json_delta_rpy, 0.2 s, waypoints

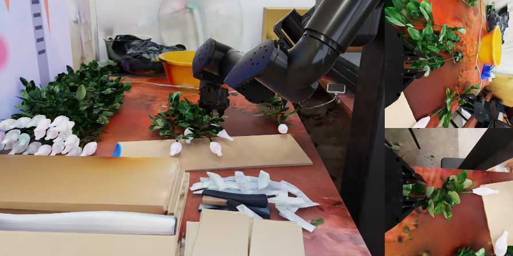R 72 -380 31, 1 26 -97, 100 -6 0, 30. L 295 -193 66, -9 -70 -71, -99 13 1, 20. Camera 319 1005 452, 4 -94 -34, -100 -4 0

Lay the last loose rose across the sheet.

{"right": {"position": {"x": 2.0, "y": -1.1, "z": -9.7}, "rotation": {"roll": -0.4, "pitch": -0.4, "yaw": 0.1}, "grip": 0.04}, "left": {"position": {"x": 4.0, "y": 18.1, "z": 35.9}, "rotation": {"roll": -0.2, "pitch": -0.1, "yaw": -0.1}, "grip": 0.20}}
